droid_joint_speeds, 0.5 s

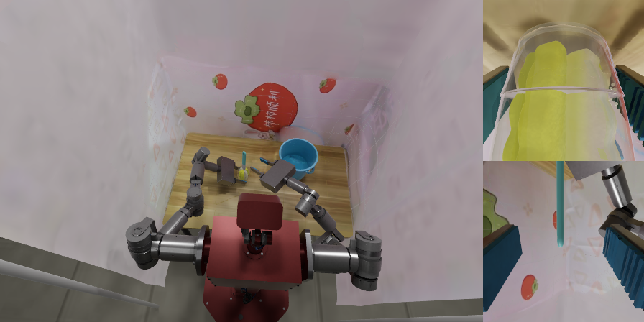R joints 126 -93 44 110 18 -65 12, 430 -13 277, 60 72 -34, -77 64 0, 59. L joints 22 112 -1 28 -147 75 -73, 490 56 28, 10 -79 -61, 99 13 0, 67. Camera -157 31 1303, 51 3 -86, 6 -100 0

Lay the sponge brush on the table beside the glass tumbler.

[0.02, -0.04, -0.02, -0.13, -0.01, 0.08, -0.01, 0.21, 0.00, 0.00, 0.00, 0.00, 0.00, 0.00, 0.00, 0.31]
